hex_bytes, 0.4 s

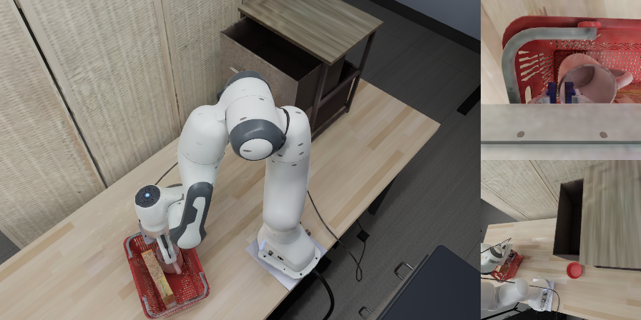R -244 1215 550, 0 100 0, 42 0 -91, 11. Camera 1315, 0 81 59, 100 0 0

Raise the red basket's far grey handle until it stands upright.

7F97FD70E7F98057F4C13
